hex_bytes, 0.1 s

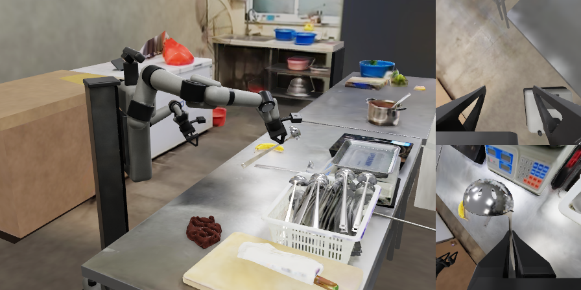R 258 619 1739, 36 84 40, 16 36 -92, 5. L -133 814 2297, 36 88 30, 37 16 -92, 89. Base. Camera 836, 0 34 94, 100 0 0

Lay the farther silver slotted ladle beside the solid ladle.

81F79385F8667F184CFFF80080080080080080002C800800800
